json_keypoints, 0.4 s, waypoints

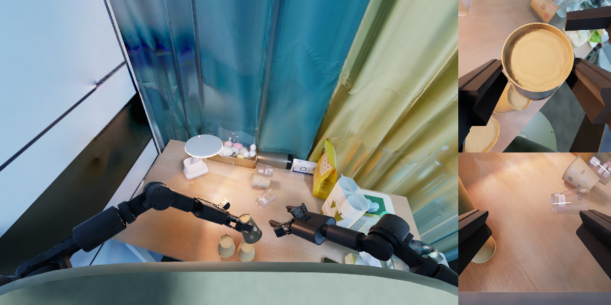R 476 -188 187, 56 45 -70, 62 -78 0, 76. L 442 -56 189, 0 -78 -63, -65 -47 59, 55. Base. Camera 119 1 935, 66 -1 -75, 0 -100 1
{"right": {"points": [409.0, -242.0, 270.2, 446.3, -150.5, 186.8, 506.2, -225.7, 186.6]}, "left": {"points": [442.8, 37.6, 264.4, 417.7, -73.7, 211.4, 466.9, -37.9, 166.7]}, "base": [0.0, 0.0, 0.000]}

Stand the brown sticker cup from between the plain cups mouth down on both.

{"right": {"points": [415.8, -249.0, 268.5, 455.1, -161.5, 181.5, 512.1, -240.4, 182.3]}, "left": {"points": [422.5, 35.4, 273.2, 396.1, -59.7, 195.5, 459.1, -28.7, 171.6]}}
